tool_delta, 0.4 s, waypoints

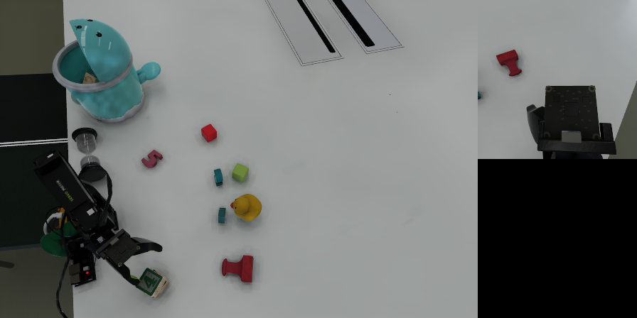R -114 437 50, 47 72 -50, -59 -16 -79, 42. Camera 523, 5 88 47, 100 -6 0

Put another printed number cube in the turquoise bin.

R493508494494499504501
